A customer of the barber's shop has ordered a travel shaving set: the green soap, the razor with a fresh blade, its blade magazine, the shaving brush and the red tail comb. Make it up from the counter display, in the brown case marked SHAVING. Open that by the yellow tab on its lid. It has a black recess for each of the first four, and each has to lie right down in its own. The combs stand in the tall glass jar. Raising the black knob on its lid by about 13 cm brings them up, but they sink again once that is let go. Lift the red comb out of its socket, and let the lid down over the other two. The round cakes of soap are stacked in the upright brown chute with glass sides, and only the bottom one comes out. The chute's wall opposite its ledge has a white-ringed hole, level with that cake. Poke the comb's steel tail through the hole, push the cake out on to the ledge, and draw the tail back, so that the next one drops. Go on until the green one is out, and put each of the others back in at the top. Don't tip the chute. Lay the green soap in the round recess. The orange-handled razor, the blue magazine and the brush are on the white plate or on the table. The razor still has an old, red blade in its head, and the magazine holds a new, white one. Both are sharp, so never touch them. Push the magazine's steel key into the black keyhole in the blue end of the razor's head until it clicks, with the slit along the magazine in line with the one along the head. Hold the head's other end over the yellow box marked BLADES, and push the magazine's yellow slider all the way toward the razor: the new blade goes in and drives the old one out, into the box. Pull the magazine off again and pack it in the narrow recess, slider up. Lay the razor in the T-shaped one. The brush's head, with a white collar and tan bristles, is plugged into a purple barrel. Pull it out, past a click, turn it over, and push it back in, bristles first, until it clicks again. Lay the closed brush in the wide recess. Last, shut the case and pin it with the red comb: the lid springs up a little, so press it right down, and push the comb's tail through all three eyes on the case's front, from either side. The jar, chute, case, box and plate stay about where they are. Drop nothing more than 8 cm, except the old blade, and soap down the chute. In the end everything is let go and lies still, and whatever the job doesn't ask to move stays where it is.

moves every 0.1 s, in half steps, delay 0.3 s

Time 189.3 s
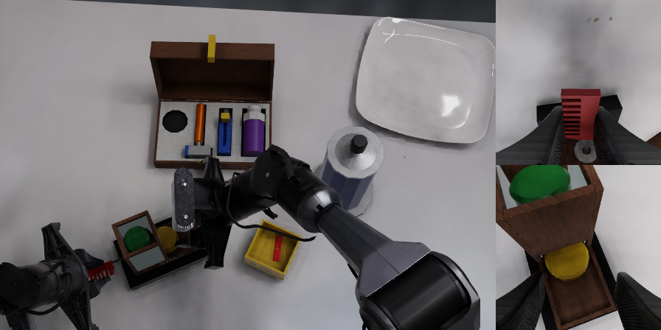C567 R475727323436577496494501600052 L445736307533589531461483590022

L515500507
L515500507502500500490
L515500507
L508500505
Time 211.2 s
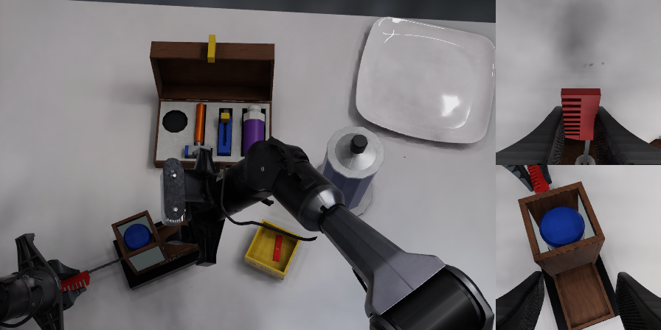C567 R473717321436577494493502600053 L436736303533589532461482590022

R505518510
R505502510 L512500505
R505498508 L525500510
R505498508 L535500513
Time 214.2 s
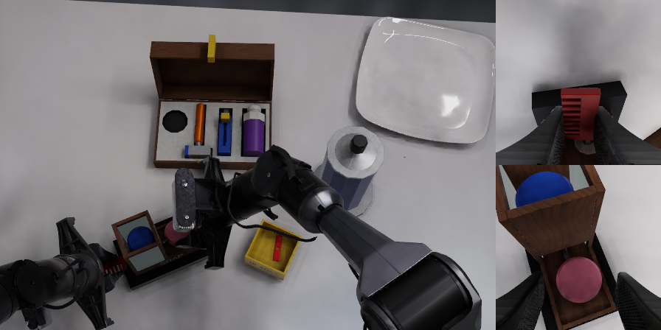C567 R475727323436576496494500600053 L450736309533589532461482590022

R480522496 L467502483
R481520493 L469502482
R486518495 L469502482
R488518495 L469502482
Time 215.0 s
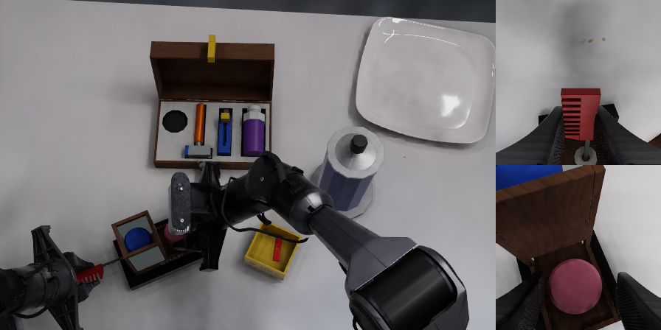C567 R473732324436576497495500600053 L440736306533589531463482591022

R495508490 L479502488
R495508490 L479502488
R495506490 L485502489
R495504490 L491502493
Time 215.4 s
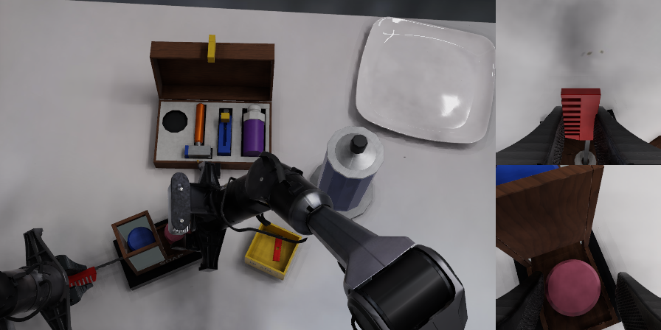C567 R472733324435576497495500600053 L438736305533589531463482591022

R495504490 L496502494
R495504490 L496502494
R497504492 L496502494
R498502496500498498460 L496502494
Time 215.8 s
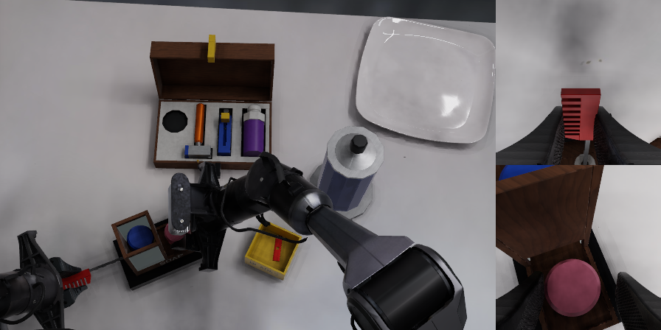C567 R472733324435576497495500600053 L436736304533589531463482591022

R500500498500498498460 L498502496
R500500500500500500461
R500500502502500500462
R500500502502500500462
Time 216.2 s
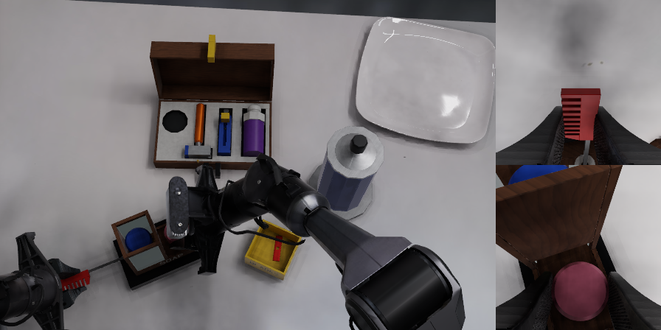C567 R472734322436576496494501600039 L436736303533589531461482591022

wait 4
R504478504
R508456505
R511416507
R506380506
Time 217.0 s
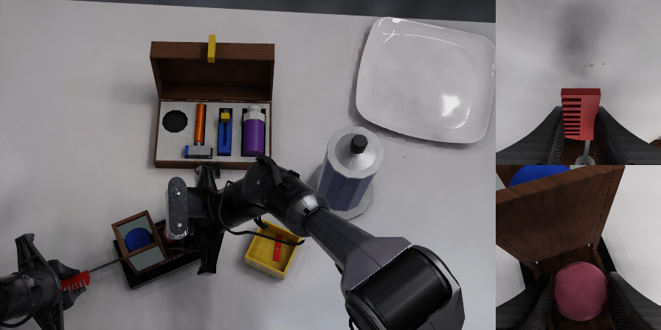C567 R472734322436577496494500600039 L436736303533589532461482590022

R506360506
R506358502
R485402485
R466446475
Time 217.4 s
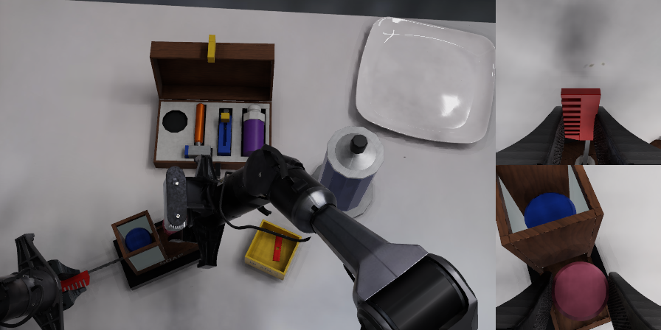C567 R472722323436577496493499600039 L436736303533589532461482590022

R460478473
R458488471
R462492481
R467496487
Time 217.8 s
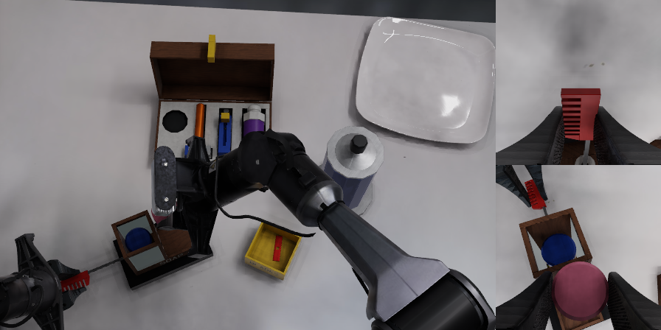C567 R470708322436577496494500600039 L436736303533589532461482590022

R471496492
R477496494
R484494497
R486498499
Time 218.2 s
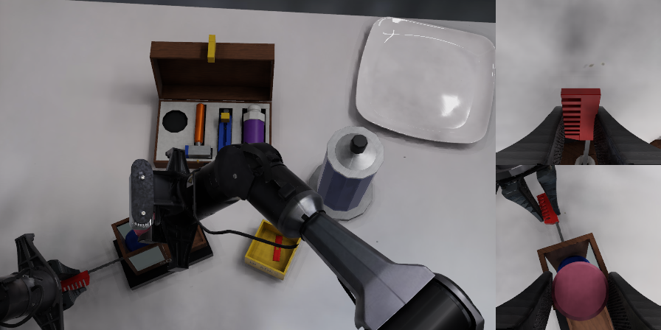C567 R464708317436577495493501600039 L436736303533589532461482590022

R486500499
R484504499
R484504499
R488500501
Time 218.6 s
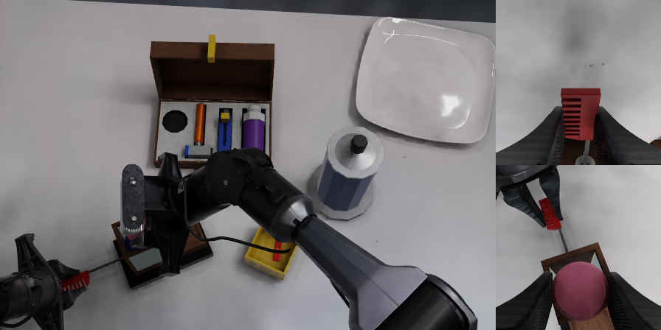C567 R461708316436577495493501600039 L436736303533589532461482590022

R492496503
R494492502
R496492502
R496492502
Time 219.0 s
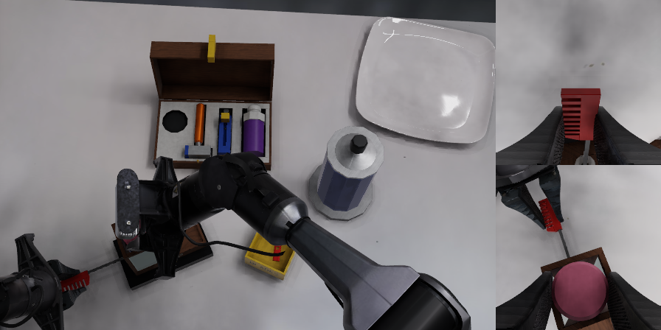C567 R460710316437577495493501600039 L436736303533589532461482590022

R496492502
R496492502
R496492502
R498494500
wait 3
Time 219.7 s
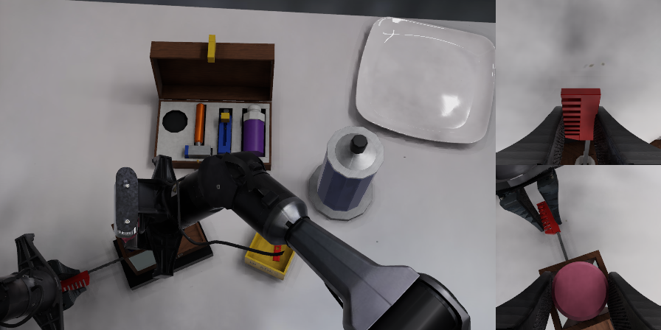C567 R459709316436577496493500600039 L436736303533589532461482590022

R500502500
R500502500
R502506500
R500506500
R500508500
R502510498
R502512498
R502514498
R502516498
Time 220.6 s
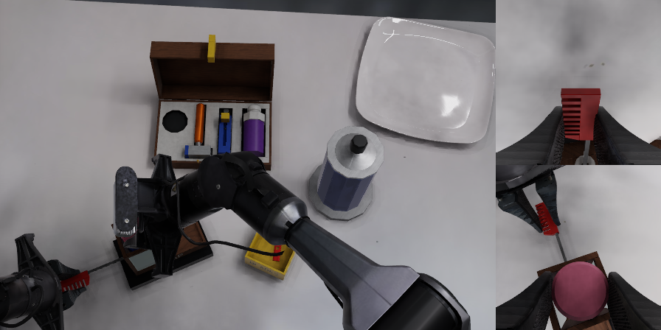C567 R459709316436577496494500600039 L436736303533589532461482590022

R502516498
R502516498
R502514498
R502512496498500500515
